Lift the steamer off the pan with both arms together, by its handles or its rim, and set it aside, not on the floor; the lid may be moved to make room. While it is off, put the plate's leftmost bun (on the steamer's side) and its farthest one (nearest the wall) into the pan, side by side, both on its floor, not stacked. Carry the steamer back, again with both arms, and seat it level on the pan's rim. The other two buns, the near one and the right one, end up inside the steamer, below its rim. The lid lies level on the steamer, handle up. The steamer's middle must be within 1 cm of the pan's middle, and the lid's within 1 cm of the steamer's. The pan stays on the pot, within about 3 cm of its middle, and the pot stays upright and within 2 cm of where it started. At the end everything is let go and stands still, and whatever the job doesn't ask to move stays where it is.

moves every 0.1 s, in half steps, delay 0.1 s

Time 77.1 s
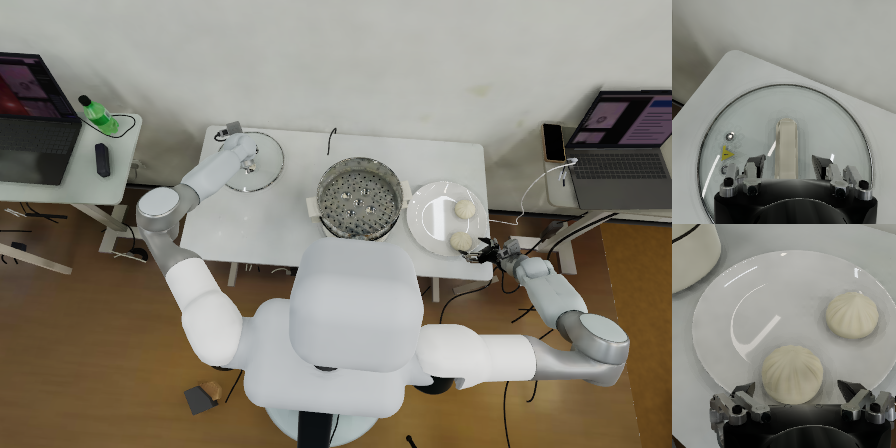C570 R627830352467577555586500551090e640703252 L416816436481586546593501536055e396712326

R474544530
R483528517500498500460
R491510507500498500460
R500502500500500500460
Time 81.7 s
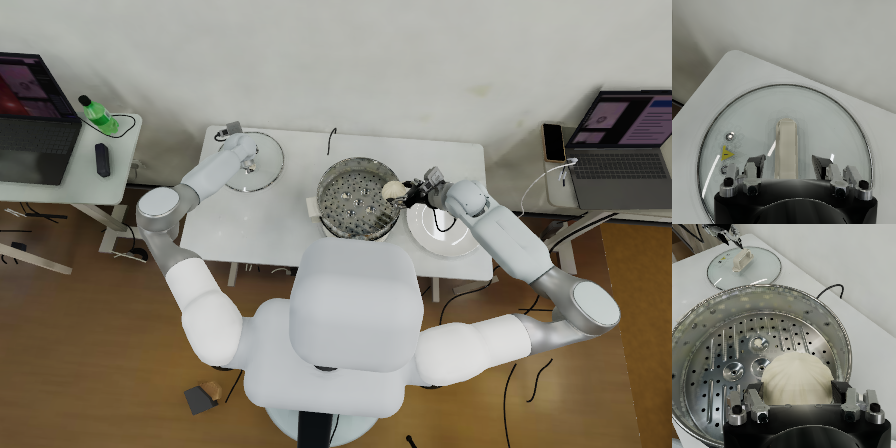C570 R548773377452577543566500575069e636703272 L416816436481586546593501536055e396712326

R425528520498492500490
R425534514498492500490e472496571
R429536518498492500490e470492569
R431536518498492498490
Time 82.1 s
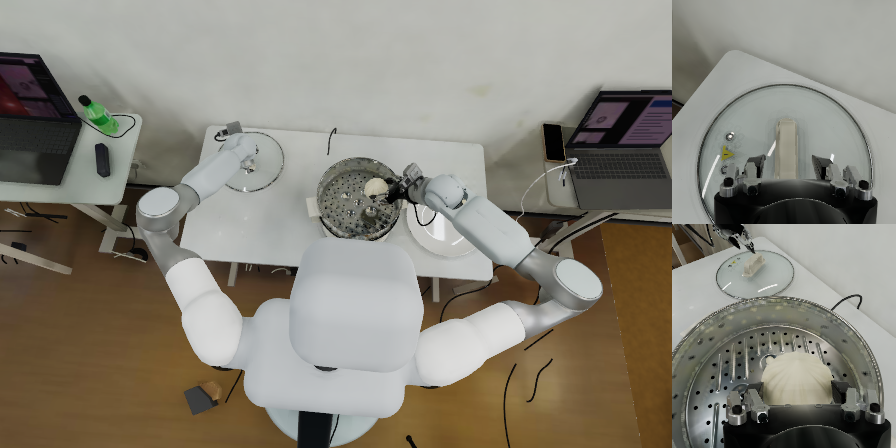C570 R534778381450576541563500578069e632705285 L416816436481586546593501536055e396712326

R432536522500492500490
R429542516500492500490
R435550514498494500490e459498564
R433550512498494500490e455492564
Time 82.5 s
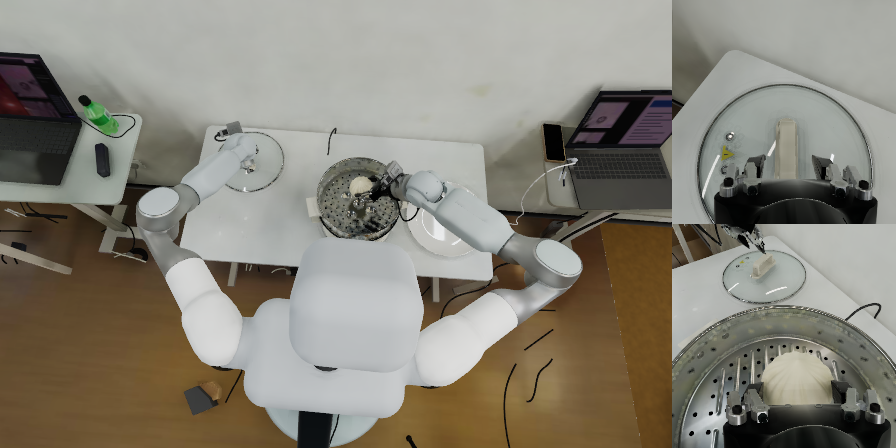C570 R522785386448576539560500580069e625706296 L416816436481586546593501536055e396712326

R463532509498494496490
R468528507
R473534510500496500490
R470542505e471496533
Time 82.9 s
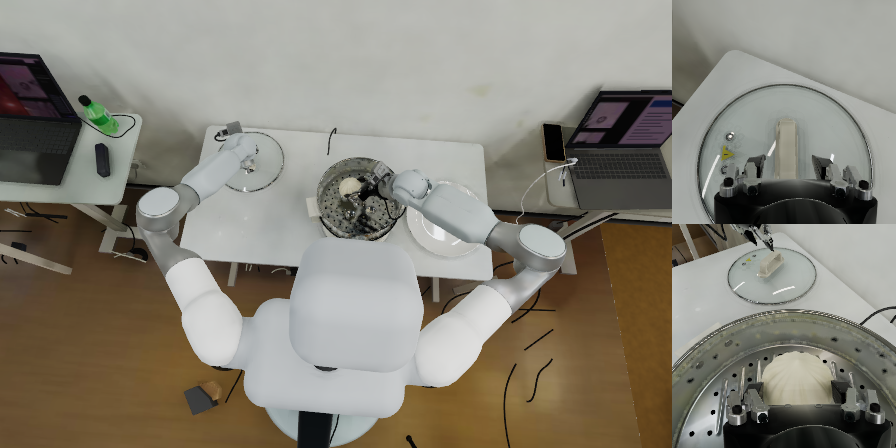C570 R514791388447576537557500582069e620705304 L416816436481586546593501536055e396712326

R482532500e478484526
R490524501
R494522504
R494526503
